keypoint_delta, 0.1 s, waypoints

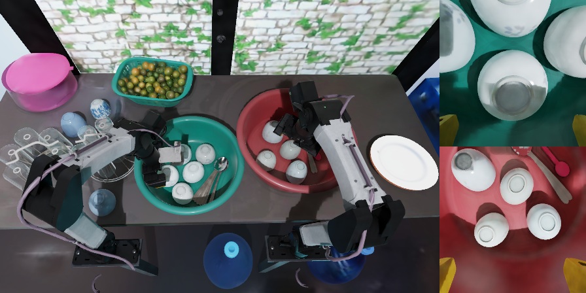R 252 673 422, 11 94 32, 84 8 -54, 85. L -185 815 383, 20 98 0, 16 -3 -99, 92. Camera 891, 2 86 50, 100 -2 0

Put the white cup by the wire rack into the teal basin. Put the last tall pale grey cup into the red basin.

R525451468484494504520478560 L476411500516506517500490523
